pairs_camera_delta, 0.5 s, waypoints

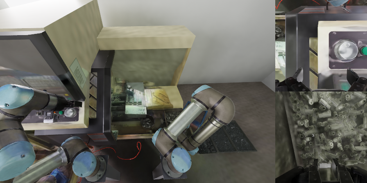R 401 491 1101, 0 70 71, 99 10 -11, 30. L -377 83 612, 1 22 97, -100 3 0, 87. Camera 1266, -1 -68 -74

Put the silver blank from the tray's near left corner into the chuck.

R: position x=+0 y=+0 z=-1 rotation rx=+0.0 ry=+0.0 rz=+0.1 grip=-30 | L: grip=+1
